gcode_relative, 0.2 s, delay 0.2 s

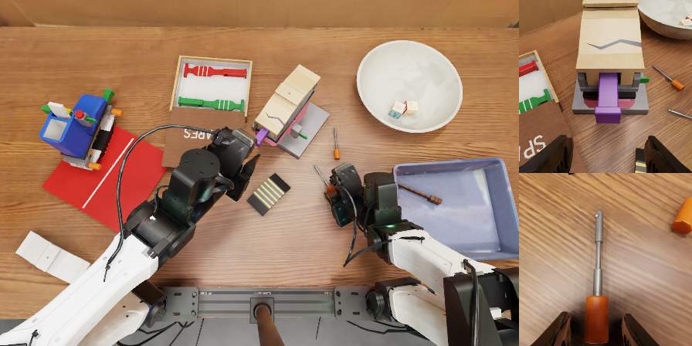R 256 -171 15, 54 32 -78, 50 -87 -1, 34. L 290 44 205, 71 -50 -50, -58 -82 -1, 41. Camera 55 23 816, 30 -1 -95, 0 -100 1

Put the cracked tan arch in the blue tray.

T1 G91 G1 X3.9 Y-0.4 Z20.3 A0.7 B-1.6 C0.1 S34.0
T2 G91 G1 X0.0 Y0.0 Z0.0 A0.0 B0.0 C0.0 S41.6
